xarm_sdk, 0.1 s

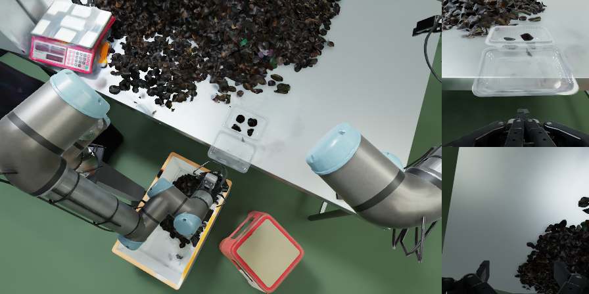R 375 -616 422, 47 2 -88, -2 100 1, 87. L 7 -17 11, 71 -29 -65, -38 -92 0, 0. Camera -234 -26 1009, 33 1 -94, 7 -100 1
right.set_servo_cartesian([375.1, -615.6, 422.3, 179.4, 28.2, -179.3])
right.set_gripper_position(849)
left.set_servo_cartesian([7.2, -17.1, 10.9, 179.9, -49.8, -22.5])
left.set_gripper_position(0)

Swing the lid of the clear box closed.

right.set_gripper_position(850)
left.set_servo_cartesian([-0.3, -15.1, -0.6, 179.8, -49.7, -22.5])
left.set_gripper_position(3)
